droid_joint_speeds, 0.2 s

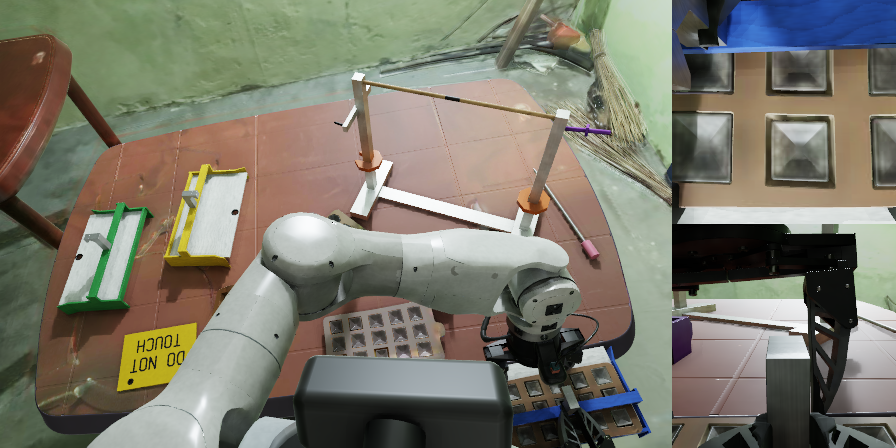R joints -154 -85 105 -106 20 -45 30, 182 -244 38, 97 24 -4, 24 -97 0, 14. L joints 15 -101 15 -72 -5 4 -69, 246 -201 17, -23 -11 -97, -22 97 -6, 82. Camera -4 -11 851, 54 17 -82, 9 -99 -14

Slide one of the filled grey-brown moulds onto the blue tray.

[0.00, 0.00, 0.00, 0.00, 0.00, 0.00, 0.00, 1.00, 0.00, 0.00, 0.00, 0.02, 0.00, -0.01, 0.00, 0.00]
